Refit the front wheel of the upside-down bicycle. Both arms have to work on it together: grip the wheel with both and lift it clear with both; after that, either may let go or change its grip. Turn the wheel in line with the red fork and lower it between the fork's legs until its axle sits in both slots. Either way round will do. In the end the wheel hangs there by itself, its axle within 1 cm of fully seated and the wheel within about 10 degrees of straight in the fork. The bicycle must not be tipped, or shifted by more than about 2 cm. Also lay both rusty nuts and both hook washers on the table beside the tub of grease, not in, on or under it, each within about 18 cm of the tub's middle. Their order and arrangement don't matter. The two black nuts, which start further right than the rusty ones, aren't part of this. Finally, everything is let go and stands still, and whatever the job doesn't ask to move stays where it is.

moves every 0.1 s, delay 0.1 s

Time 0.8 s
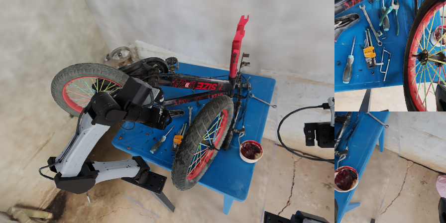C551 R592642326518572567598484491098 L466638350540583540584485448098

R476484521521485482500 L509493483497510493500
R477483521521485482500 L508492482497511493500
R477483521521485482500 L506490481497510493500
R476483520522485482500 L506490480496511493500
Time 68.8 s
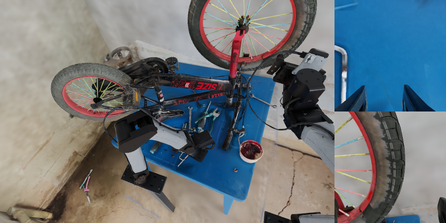C551 R586615380537495593590526466097 L495723350519595523578500437036

L479493517503506493500
L482493516504507492500
L480493517505508492500
L471494520505507492500
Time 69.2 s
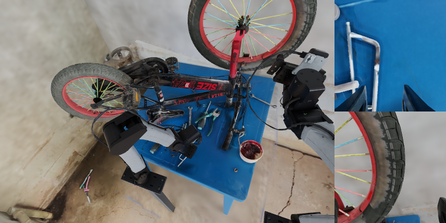C551 R586615380537495593590526466097 L484724355521595523577498436036

L480493516505507493500
L481493516506508493500
L479494516506509493500
L470495518506508493500
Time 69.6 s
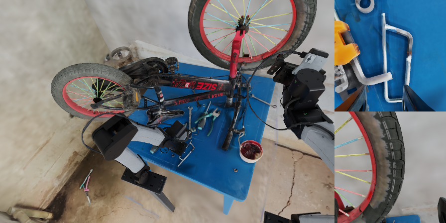C551 R586615380537495593590526466097 L473724360524594524576497435036

L479494514506508493500
L480493513508510493500
L477492514509511493500
L469492516509510493500
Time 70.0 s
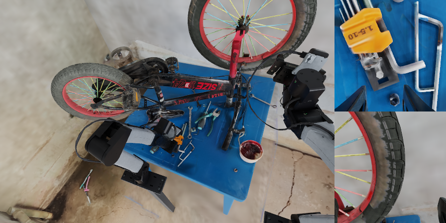C551 R586615380537495593590526466097 L462724364527593525575496434036

L479492513509510494500
L480493510509512494500
L476493509509512494500
L468493512510510493500
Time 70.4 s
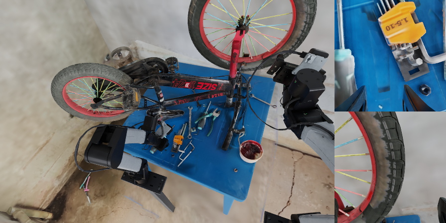C551 R586615380537495593590526466097 L451723369531590530574496433036

L478493508510511494500
L481494508510513494500
L478493512511513494500
L470492517512511494500
